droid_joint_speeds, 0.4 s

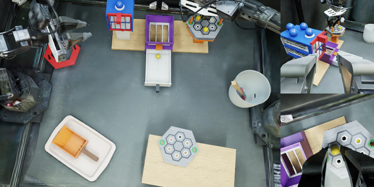R joints -37 15 -2 -20 68 73, 324 -142 139, 33 -8 -94, -24 -97 -1, 17. L joints 30 -55 61 9 8 -9, 151 214 270, 49 -83 -27, -86 -51 0, 29. Camera -225 24 916, 29 2 -96, 10 -99 1

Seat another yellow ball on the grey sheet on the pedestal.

[0.01, 0.00, 0.00, -0.01, 0.01, 0.01, 0.54, 0.00, 0.00, 0.00, 0.00, 0.00, 0.00, 0.54]
